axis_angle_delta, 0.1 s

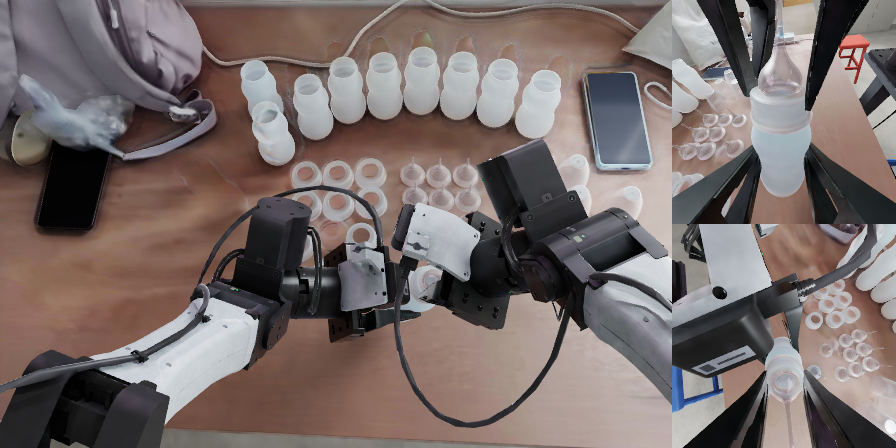R 249 -15 150, 13 57 -81, 97 -22 1, 37. L 252 16 93, 18 -86 -47, -98 -14 -11, 45. Camera 3 9 839, 41 12 -91, 7 -99 -10

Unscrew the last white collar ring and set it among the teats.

right position: 0.3 0.1 1.0; rotation: -0.08 -0.42 0.90 24.4; gripper: 0.0
left position: 0.3 -0.1 0.9; rotation: -0.10 0.12 -0.99 11.5; gripper: 0.0
